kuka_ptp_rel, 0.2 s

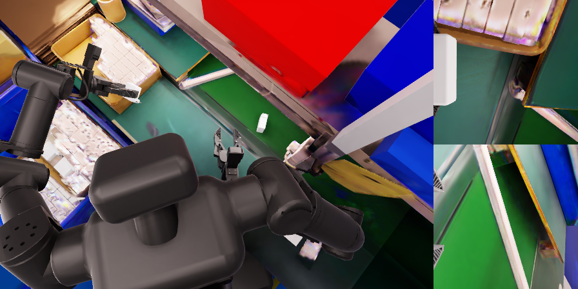R joints 37 -38 37 -123 -24 -19 -58, 280 -219 100, 90 -21 -38, -28 -95 -14, 51. L joints -55 32 -48 -81 39 72 -43, 517 98 134, 5 -62 -78, -70 -58 41, 63. Camera 2 -98 1056, 24 -7 -97, -26 -97 0

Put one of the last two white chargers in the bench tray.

R: PTP_REL {A1 5.40, A2 -0.87, A3 -6.01, A4 -3.21, A5 -3.75, A6 2.00, A7 -3.61}
R: GRIP(52.0)
L: PTP_REL {A1 -9.39, A2 -1.35, A3 -11.88, A4 4.14, A5 -7.32, A6 0.23, A7 -5.73}
L: GRIP(49.9)
